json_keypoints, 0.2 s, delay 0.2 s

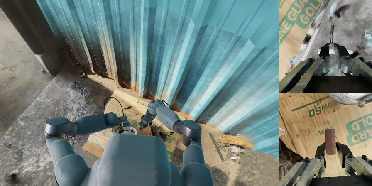R 447 -21 27, -14 23 -96, 59 80 10, 21. L 397 128 44, 8 -20 -98, -93 -38 0, 12. Camera -16 -6 1479, 46 2 -89, 7 -100 1
{"right": {"points": [464.1, -48.8, 142.6, 434.8, -37.9, 25.0, 459.4, -4.9, 29.2]}, "left": {"points": [387.6, 152.4, 161.1, 382.1, 122.3, 44.0, 411.7, 134.3, 43.8]}}

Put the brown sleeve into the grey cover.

{"right": {"points": [460.6, -47.4, 203.0, 437.2, -27.6, 86.5, 449.0, -11.7, 88.6]}, "left": {"points": [387.6, 151.6, 160.9, 375.0, 118.2, 43.9, 418.5, 135.9, 43.6]}}
